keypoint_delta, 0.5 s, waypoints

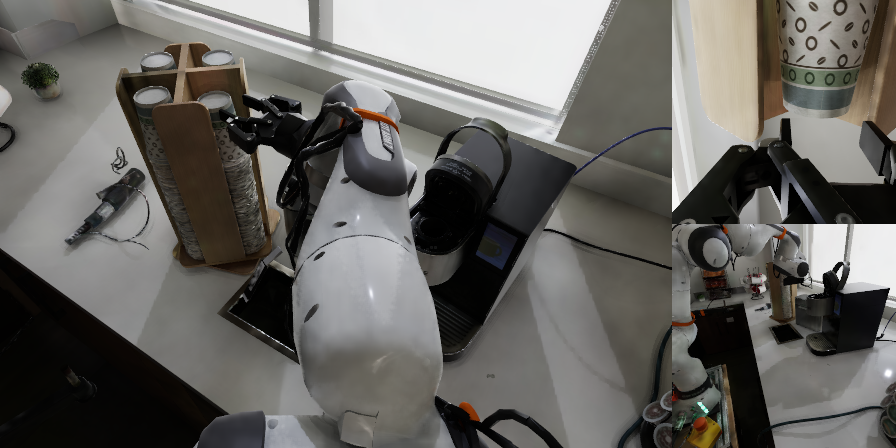R -174 428 652, -82 -3 57, -57 -1 -82, 55. Camera 866, 0 75 66, 100 0 0

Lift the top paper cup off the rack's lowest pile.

R490500509503500504497500497
